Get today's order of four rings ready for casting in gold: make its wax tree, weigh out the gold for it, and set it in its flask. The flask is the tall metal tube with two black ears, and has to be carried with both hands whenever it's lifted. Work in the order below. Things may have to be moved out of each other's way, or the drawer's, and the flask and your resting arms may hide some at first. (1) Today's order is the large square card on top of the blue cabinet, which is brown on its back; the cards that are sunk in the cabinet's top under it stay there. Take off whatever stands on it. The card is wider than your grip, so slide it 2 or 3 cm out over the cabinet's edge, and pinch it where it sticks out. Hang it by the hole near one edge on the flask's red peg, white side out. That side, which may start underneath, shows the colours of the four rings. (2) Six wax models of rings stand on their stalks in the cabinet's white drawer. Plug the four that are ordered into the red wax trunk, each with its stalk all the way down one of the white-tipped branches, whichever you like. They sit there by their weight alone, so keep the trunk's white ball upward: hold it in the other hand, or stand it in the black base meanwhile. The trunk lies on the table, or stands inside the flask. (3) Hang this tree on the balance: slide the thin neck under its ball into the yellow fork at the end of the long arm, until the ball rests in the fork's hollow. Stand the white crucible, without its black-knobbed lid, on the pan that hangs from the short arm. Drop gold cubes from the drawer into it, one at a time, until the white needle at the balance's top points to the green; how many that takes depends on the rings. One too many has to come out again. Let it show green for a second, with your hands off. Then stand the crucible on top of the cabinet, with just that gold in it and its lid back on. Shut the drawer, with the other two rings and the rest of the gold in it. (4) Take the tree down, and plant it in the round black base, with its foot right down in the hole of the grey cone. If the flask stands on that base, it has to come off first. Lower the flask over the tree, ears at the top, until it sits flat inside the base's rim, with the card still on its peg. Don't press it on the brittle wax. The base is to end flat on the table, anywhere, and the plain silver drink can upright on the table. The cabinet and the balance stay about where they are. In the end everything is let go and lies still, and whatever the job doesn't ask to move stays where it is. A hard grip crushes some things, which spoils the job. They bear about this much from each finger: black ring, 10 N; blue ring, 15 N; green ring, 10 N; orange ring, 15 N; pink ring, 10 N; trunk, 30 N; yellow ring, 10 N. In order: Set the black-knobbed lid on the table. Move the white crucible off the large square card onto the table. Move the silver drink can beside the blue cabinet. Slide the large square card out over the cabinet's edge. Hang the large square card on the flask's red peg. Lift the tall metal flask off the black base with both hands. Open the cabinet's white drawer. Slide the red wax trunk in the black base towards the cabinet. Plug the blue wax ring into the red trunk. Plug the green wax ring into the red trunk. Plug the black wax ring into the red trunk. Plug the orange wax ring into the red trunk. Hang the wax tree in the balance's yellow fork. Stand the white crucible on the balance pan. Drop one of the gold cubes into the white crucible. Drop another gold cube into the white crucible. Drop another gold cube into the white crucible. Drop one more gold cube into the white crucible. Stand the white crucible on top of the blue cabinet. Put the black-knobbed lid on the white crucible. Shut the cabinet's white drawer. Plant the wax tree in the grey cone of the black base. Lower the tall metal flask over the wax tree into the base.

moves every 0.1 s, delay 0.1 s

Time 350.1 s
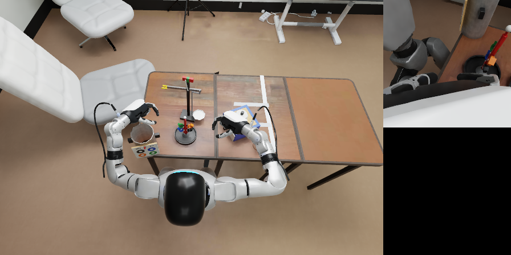C561 R528718368427562473462496592029e577691302 L457712381575565491519493598029e424710313

R484499498503497498500 L473488490503493495500
R479500496504497497500 L472487490503493495500
R471498495506497496500 L468489488501493495500
R462498493507496495500 L460490484501490493500
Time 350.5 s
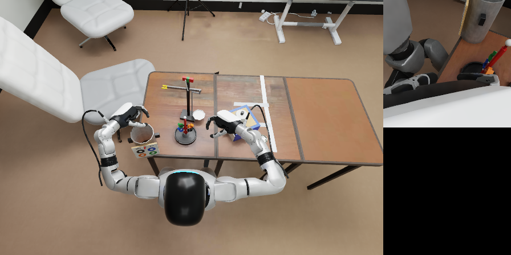C561 R520717367429565473458492591029e577691304 L446710378580560498508492599029e422711308

R475499495504497496500 L473490489501493495500
R475501495504498496500 L475491489501494495500
R471501494505498495500 L472492488500494495500
R463499492507497495500 L466495485499492494500
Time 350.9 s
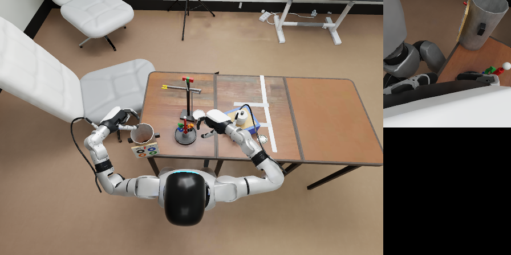C561 R509715366432569475454488588029e576692308 L436710374584554505498494600029e421711303

R462501492506498494500 L469496486500493495500
R463504492505499493500 L474498487500494496500
R466508491504500492500 L477499488500495497500
R469509494505501491500 L480503489500495498500
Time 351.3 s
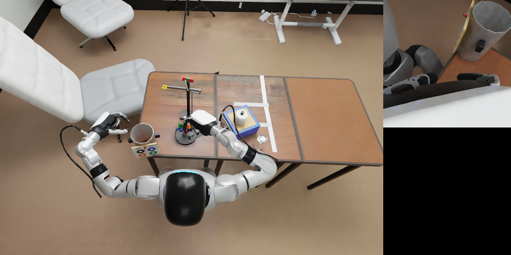C561 R494713362437574475449485585029e571694318 L426711371587549511489497599029e421710301

R466509494507500491500 L481506490501496498500
R472507496507500492500 L485505492501497499500
R477508504506503493500 L486515492501496499500
R473506506507503494500 L486525491501495499500
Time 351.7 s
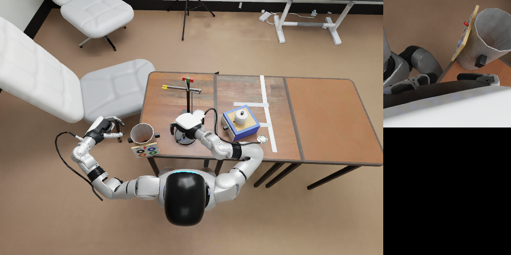C561 R481715359445580477445485582029e559693332 L420715368587546515484498599029e421711299

R470508510504504495500 L486529491501494500500
R474509516501507496500 L488526493501494501500
R479508519497510499500 L495520494501496501500
R482506519496511502500 L500516495502498501500
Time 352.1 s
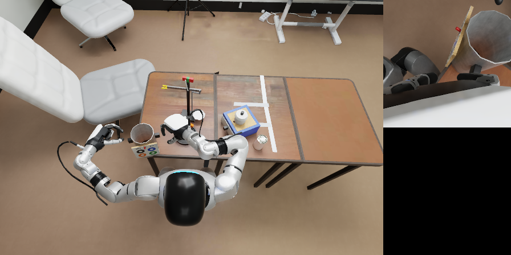C561 R470718360449583478446488583029e546692340 L417726365587545520477500597029e423715296

R486505518494511503500 L505512496
R489503518494511504500 L509510496502500502500
R491503517495509504500 L506504498
R492505515496508503500 L502498499502500503500
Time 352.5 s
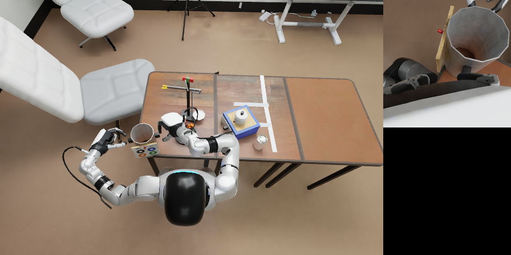C561 R465721364445580477456496590029e538694342 L419732364587544522476499597029e426719294

R492506513499505502500 L499495500
R492505511501502502500 L499495499
R495505511503501501500 L498496499
R496503507504500501500 L498497499
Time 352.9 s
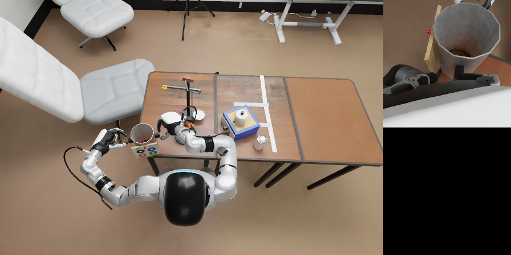C561 R463724368442578475461500592029e535697341 L419732364586545522476498597029e427720293

R496502506504500501500 L498496499
R495502507504500501500 L499497499
R495503507504500500500 L500497500
R495503508504500500500 L500497500
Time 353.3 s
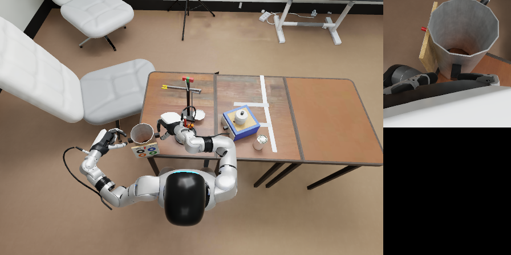C561 R462727369441577476462500592029e535698341 L419732364586546522476498597029e427719293

R496501507504500500500
R497499505504499501500
R497498503504499501500
R498497502504499501500
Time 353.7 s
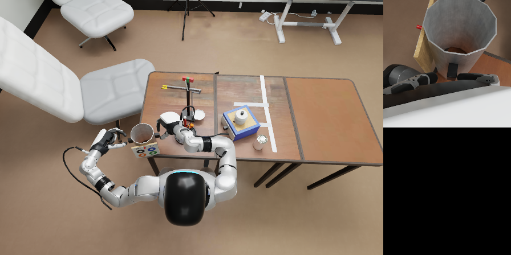C561 R462728370442577475462500592029e534699341 L419731364586545523476498597030e426719293

R498497503504500500500
R498497503504500500500
R499498503503500500500
R499498502
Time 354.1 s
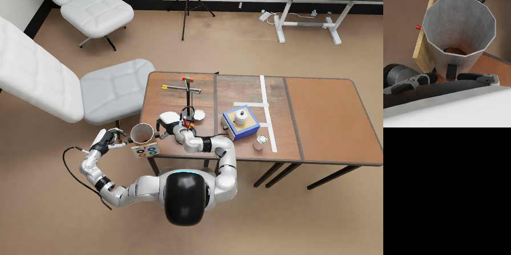C561 R461728370441578477461498592029e534699341 L419731364586545523476497597030e426719293

hold
hold
hold
hold
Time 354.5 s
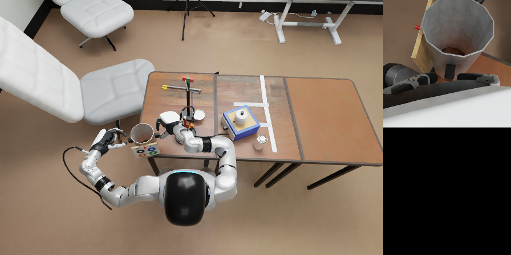C561 R461727371441578478461497592029e534699341 L419731364586546523476498597030e427719293

R498504500 L505503500
R495508500500499500500 L508505500500499500500
R496508501 L508505501
R496507500500498501500 L507506501499498499500
R497507501 L507507501
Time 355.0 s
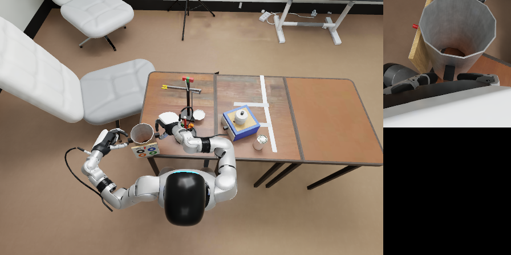C561 R460729371442578477460497592029e533701341 L421732364586546523475496597030e428721291

R496508500 L508508501499498499500
R497506501 L507507501
R497506500 L506508501
R497506498 L505509502
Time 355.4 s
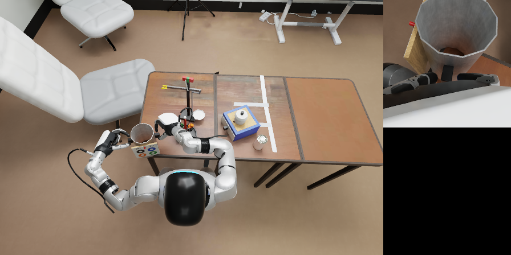C561 R459732371441578477460496591029e533702340 L423732364586545525474496596030e429722290

R498505499 L504508501
R499503499 L503507500
R500501499500499500467 L502505500498499500467
R500501499500499500467 L501505500498499500467
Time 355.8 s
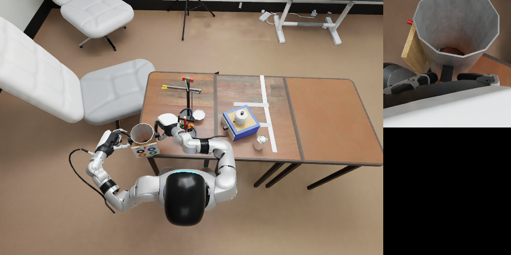C561 R458733371441578477460496591023e533703340 L424733364586545525474496596023e430723290

R499501499500499500489 L501505501498499500490
R499501498500499500489 L501505501499500500490
R499501498500500500489 L500505500499500500490
R499501498 L501504500
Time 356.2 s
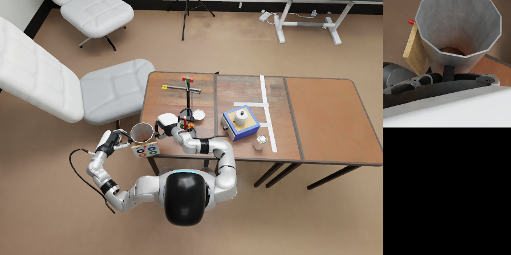C561 R458733371441578478460495591016e533703340 L424733364586545526473496596016e430723289

R500501498 L501504500
L501504500
L501503500
L500503499
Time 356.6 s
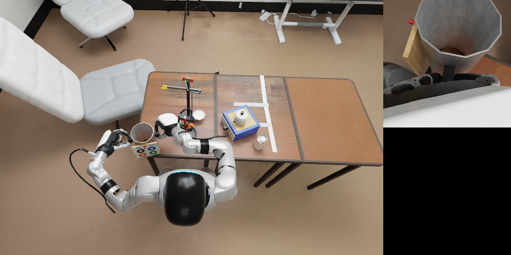C561 R458733372441578478460495592016e533703340 L424733364586545526473496596016e430723290

L500503499
L500503499
L500503499
L500503499
L500503499
L500503499
L500503499
L500503499
R499496499 L501499500
R499492499 L501495500
R499489499499501500490 L501491500
R498486498 L500488499
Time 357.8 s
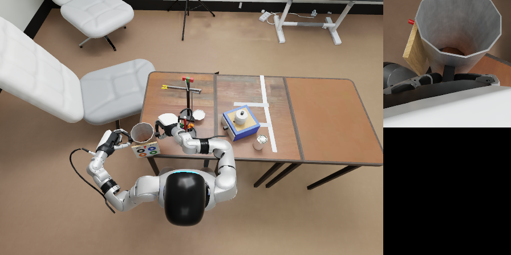C561 R459733371442578478461497592016e532702340 L425733364586545525473498596016e430723290

R498480500501503501490 L499482500
R497474501502504502490 L499475501
R497469503503503503490 L499470502503499501490
R498468505503502503490 L500469503503499500490
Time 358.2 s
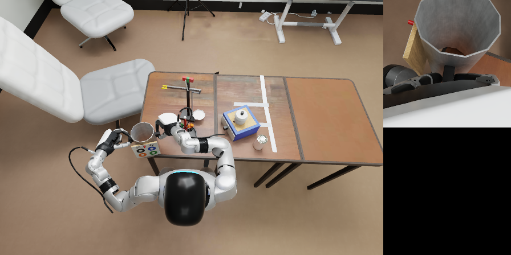C561 R460729370443579478464500593016e531700341 L425730364586546523474501597016e429722289

R497477503503500503490 L499477502503499500490
R497484503503500503490 L499484502503500500490
R496489503503500503490 L498489501504500500490
R496490503503500503490 L498490501504500500490
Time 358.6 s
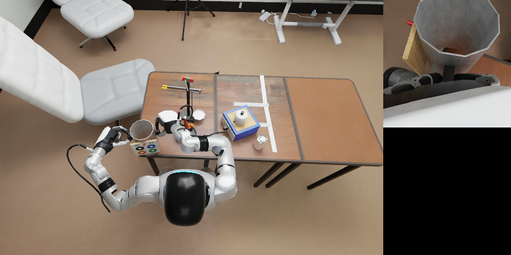C561 R460724370442579479465500594016e530697342 L426726364586546523474501597016e428720289

R496490504503499503490 L498490502504499500490
R496490504504499502490 L498490502504499500490
R496492503503499502490 L499492502503500500490
R498495502 L499494501
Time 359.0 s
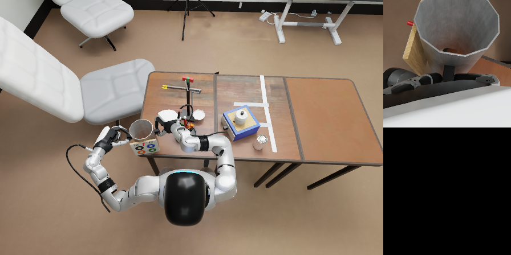C561 R459723371441578479465498594016e530696342 L425725364585546524473499596016e428720289

R498496502 L500496501
R499498501 L501498500
hold
hold
